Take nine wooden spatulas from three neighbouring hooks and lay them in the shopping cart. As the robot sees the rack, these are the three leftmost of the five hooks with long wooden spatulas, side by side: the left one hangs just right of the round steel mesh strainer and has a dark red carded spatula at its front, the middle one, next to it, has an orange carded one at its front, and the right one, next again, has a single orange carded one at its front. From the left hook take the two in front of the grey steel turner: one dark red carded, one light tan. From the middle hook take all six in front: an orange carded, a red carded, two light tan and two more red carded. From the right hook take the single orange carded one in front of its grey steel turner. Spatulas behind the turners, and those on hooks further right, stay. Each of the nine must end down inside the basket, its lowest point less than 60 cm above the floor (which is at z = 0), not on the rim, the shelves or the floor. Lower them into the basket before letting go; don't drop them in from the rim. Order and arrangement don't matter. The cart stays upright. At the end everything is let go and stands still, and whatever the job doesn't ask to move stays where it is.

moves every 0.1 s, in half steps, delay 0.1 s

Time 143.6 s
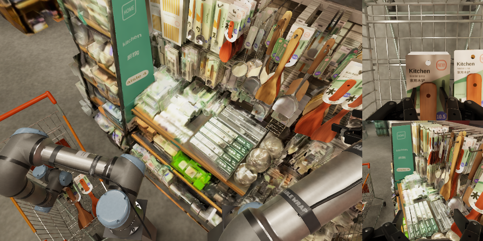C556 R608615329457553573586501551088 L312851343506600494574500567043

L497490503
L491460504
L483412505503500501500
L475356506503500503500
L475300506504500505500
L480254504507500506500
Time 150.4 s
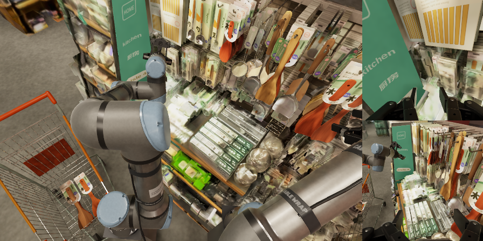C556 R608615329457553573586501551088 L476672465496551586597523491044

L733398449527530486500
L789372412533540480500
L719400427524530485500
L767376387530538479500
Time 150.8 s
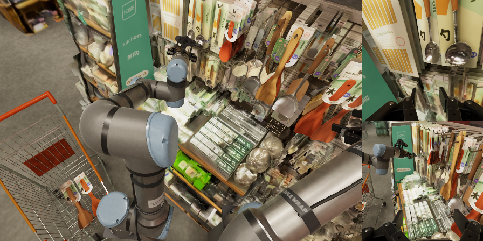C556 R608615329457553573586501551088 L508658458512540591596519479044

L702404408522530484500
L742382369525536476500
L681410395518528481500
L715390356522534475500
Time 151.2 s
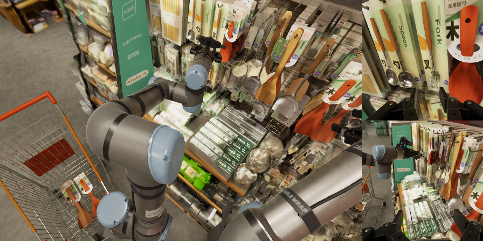C556 R608615329457553573586501551088 L536645447527529592593515468044

L660416386516526482500
L685400352518532477500
L694392326520536474500
L655410354517530478500
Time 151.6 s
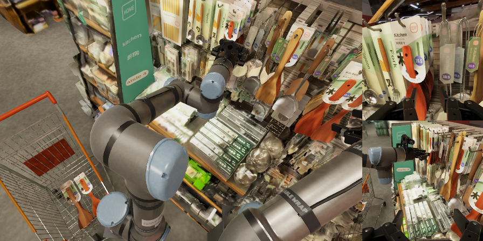C556 R608615329457553573586501551088 L558634431541519589590510457044

L655406338516532476500
L642410338514530477500
L629414339512530477500
L609424354511526480500
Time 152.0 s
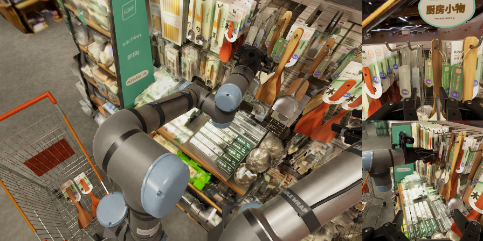C556 R608615329457553573586501551088 L578623412554508584584504446044

L580440386508520483500
L552460423504512490500
L529474455501508493500
L516486476
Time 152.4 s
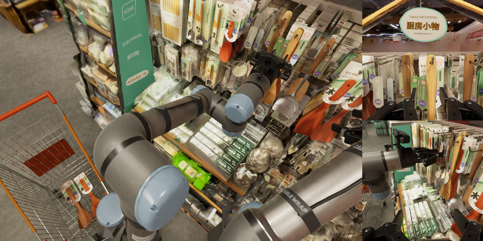C556 R608615329457553573586501551088 L589616398561501579579501439044

L505490487
L503494492
L502496495
L500496496
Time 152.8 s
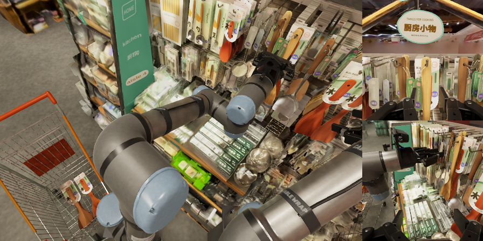C556 R608615329457553573586501551088 L590615396562501578578500438044

hold
hold
hold
hold
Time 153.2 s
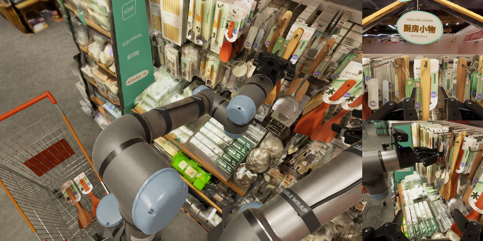C556 R608615329457553573586501551088 L590614396563500578578499437044

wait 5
L519500524
L557498572502500499500
L592500620503502497500
L599502632
L580504607
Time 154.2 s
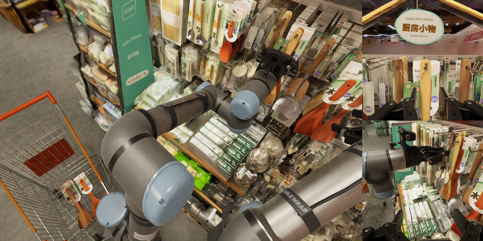C556 R608615329457553573586501551088 L595614402563500578578499437044

L552504571
L528504540
L513502521
L507502510
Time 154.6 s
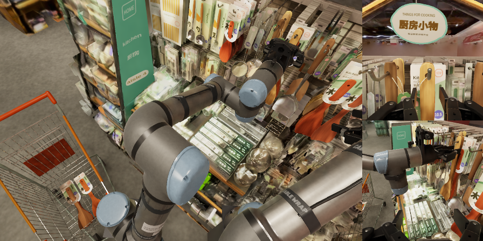C556 R608615329457553573586501551088 L603615412563499577577499437044

L502502506
L502500504
hold
hold
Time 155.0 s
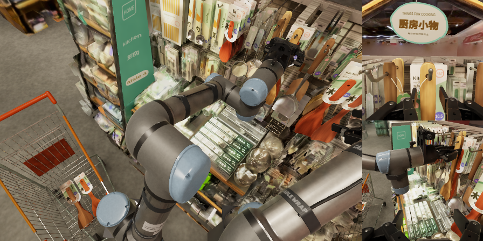C556 R608615329457553573586501551088 L604615413563498577577499437044

hold
hold
L499500498502500499460
L499500498502500499460
L499500498502500499460
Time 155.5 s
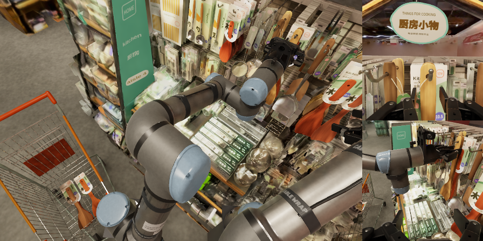C556 R608615329457553573586501551088 L604615413563498577577499437044

hold
L500502500500500500471
L500502500500500500472
L500502500498500501472
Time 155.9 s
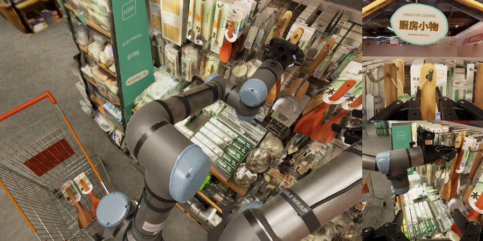C556 R608615329457553573586501551088 L604614413563497577577499437028

L503502501498500501472
L503502501
hold
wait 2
L495496493495500504490
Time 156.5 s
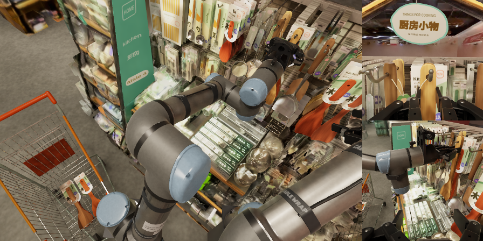C556 R608615329457553573586501551088 L604614413563498577577499437028

L489492485489500509490
L484492478484500513490
L480492474479500518490
L479490472477500518490
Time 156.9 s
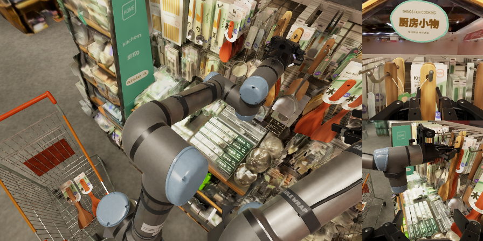C556 R608615329457553573586501551088 L603614412563503577577499437028

L479490472476500519490
L480490474476500519490
L480490474476500519490
L481492476476502519490
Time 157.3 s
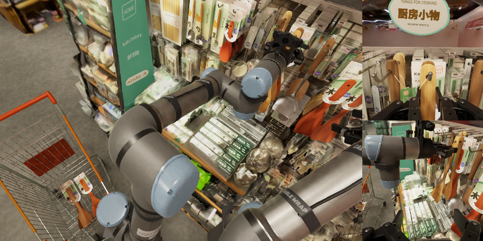C556 R608615329457553573586501551088 L600614409562516576578499437028

L481490476476502519490
L481488476477502518490
L481486476477500518490
L480482478481500517490
